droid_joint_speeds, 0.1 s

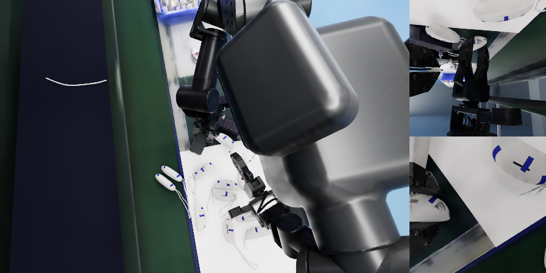R joints -8 -51 65 -117 -50 68 -32, 131 -226 24, 11 -7 -99, 81 -57 13, 40. L joints 34 23 -35 -90 60 17 -36, 35 -90 127, 27 -95 -18, 1 -19 98, 6. Camera 194 122 1040, -7 -32 -94, -98 20 0

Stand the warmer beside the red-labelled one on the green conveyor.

[-0.15, -0.08, 0.02, 0.04, 0.04, -0.02, 0.22, 1.00, 0.00, 0.00, 0.00, 0.00, 0.00, 0.00, 0.00, 1.00]
